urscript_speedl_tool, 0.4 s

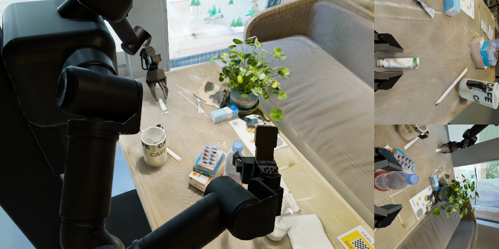R 176 636 529, 5 50 87, 100 0 -5, 61. L -118 863 1068, 27 64 -72, -94 1 -35, 34. Camera 899, 0 70 72, 100 0 0

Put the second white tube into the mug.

speedl(in_tool([0.000, 0.000, 0.000, 0.00, 0.00, 0.00]), a=5) # right
rq_move(106) # right
speedl(in_tool([-0.010, 0.001, 0.026, -0.01, 0.00, -0.01]), a=5) # left
rq_move(251) # left
